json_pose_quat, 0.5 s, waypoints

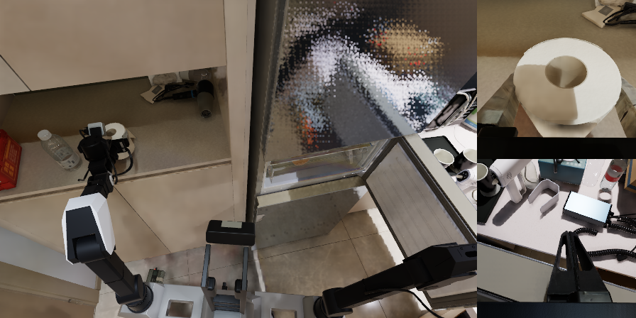R 153 -786 376, 42 -70 -57, -86 -52 0, 0. L 454 453 362, 93 27 -26, 27 -96 -1, 87. Camera -94 -30 1048, 57 4 -82, 6 -100 -1
{"right": {"position": [0.153, -0.786, 0.376], "rotation": [0.229, 0.772, -0.436, 0.403], "gripper": 0.000}, "left": {"position": [0.454, 0.453, 0.362], "rotation": [0.088, -0.787, -0.107, -0.601], "gripper": 0.087}}

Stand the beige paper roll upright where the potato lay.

{"right": {"position": [0.155, -0.787, 0.374], "rotation": [0.228, 0.771, -0.439, 0.401]}, "left": {"position": [0.453, 0.453, 0.369], "rotation": [0.088, -0.782, -0.107, -0.607], "gripper": 0.046}}
